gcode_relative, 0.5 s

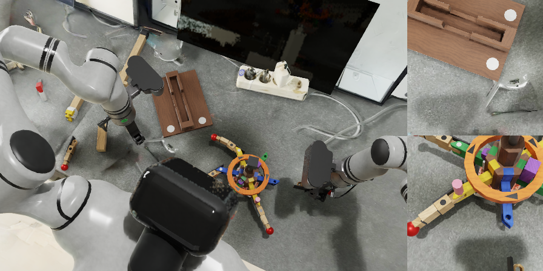R 347 -175 80, -5 20 -98, 96 29 1, 15. L 220 269 132, 4 2 -100, -37 -93 -3, 24. Camera 2 -65 1013, 32 19 -93, 51 -86 0

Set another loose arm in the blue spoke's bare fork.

T1 G91 G1 X-6.2 Y21.0 Z-12.0 A2.1 B0.5 C4.4 S0.0
T2 G91 G1 X-12.4 Y40.7 Z-10.7 A1.7 B-0.7 C8.6 S23.2
